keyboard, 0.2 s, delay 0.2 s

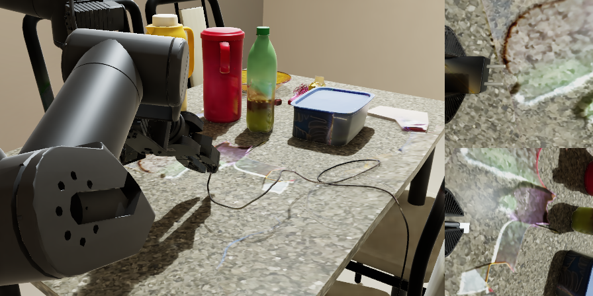R -21 330 723, 35 67 65, 93 -16 -33, 14. L -183 332 775, 13 99 -6, 62 -13 -77, 38. Camera 389, 0 38 92, 100 0 0

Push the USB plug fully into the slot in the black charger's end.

R> a24 r1 s3 q1 x14 L> d6 r2 w3 k1 q4 l1 x38
